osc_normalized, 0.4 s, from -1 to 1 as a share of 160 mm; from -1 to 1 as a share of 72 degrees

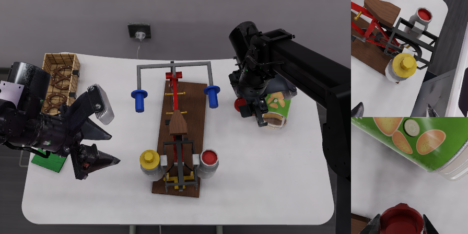R 405 -159 72, 6 1 -100, -97 -23 -6, 39. L 237 120 223, 4 -72 -70, -87 -36 33, 58. Camera 2 0 866, 42 0 -91, 0 -100 0

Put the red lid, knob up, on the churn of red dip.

[-0.066, 0.097, 0.603, 0.019, -0.291, 0.298, 1.00, 0.423, -0.415, 0.387, -0.132, 0.418, 0.092, 0.07]
